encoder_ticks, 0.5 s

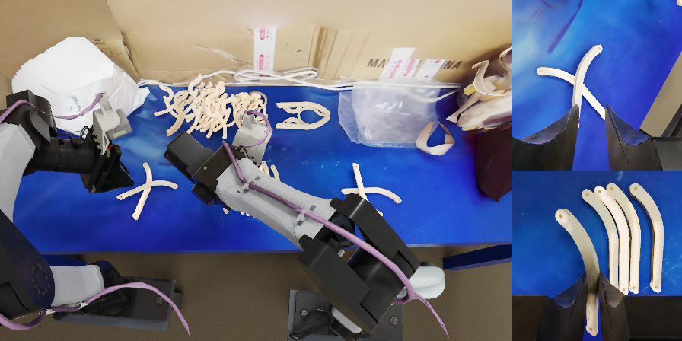R joints 54 102 67 -46 30 73, 243 6 50, 47 -20 -86, -37 -93 1, 10. L joints 24 85 55 -66 45 73, 227 227 98, 22 -68 -70, -77 -57 31, 25. Camera 11 -41 815, 33 2 -94, 8 -100 1
2658,3210,2808,1522,2387,2876,10,2322,3021,2671,1302,2558,2881,25

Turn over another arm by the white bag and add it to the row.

2657,3223,2801,1551,2430,2849,0,2302,3006,2582,1426,2469,3014,24
